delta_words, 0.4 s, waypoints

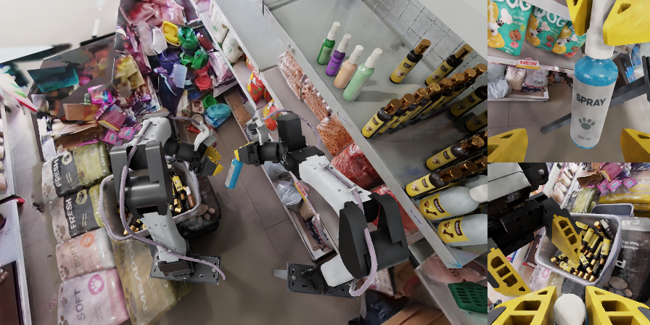R 0 679 327, -86 47 22, 49 61 63, 19. L -70 718 308, 88 45 -12, 18 -56 -81, 62. Camera 524, 2 92 39, 100 -2 0

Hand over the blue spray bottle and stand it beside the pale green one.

R right 42 up 61 away 4 tipaway 4 cw 15 tipright 7 close 19 L left 33 up 14 away 7 tipaway 1 ccw 1 tipleft 7 open 1
